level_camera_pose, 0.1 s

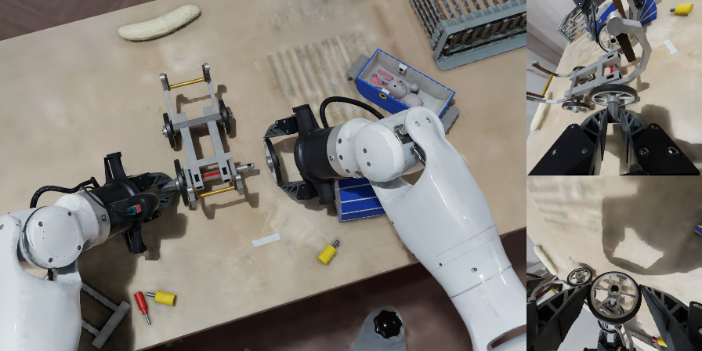R 19 946 391, -58 78 25, 28 48 -84, 75. L -155 959 352, 53 68 51, 23 46 -86, 15. Camera 1003, 0 93 36, 100 0 0
R505737348442578525528548416075 L461740338553568551523546414015

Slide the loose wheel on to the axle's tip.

R503738348441577524526547416061 L461740338553568551523546414000
